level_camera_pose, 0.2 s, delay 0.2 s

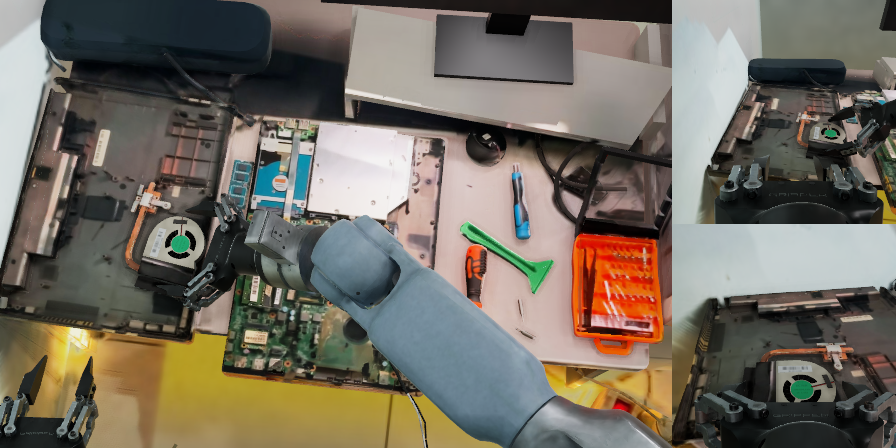R -211 1047 330, -79 56 23, 28 0 96, 104. L -295 934 161, 3 50 87, 100 0 -4, 49. Camera 1063, 0 94 33, 100 0 0
R447762332421556523528500596104 L426733290503550587600500496049

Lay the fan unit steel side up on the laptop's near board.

R447763333421557523528500596099 L426733290503550587600499496048
